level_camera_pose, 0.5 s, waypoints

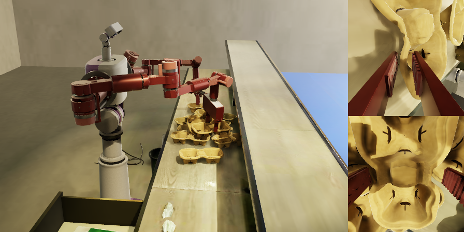R 207 750 1911, -1 98 22, 36 21 -91, 92. L 169 808 2465, 5 78 -63, -24 -60 -76, 17. Camera 851, 0 34 94, 100 0 0
R552687728499598522536521409092 L542702866505578437476440424017

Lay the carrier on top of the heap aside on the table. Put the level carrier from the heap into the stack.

R551690728499598522536521409091 L542702866505578437476440424016
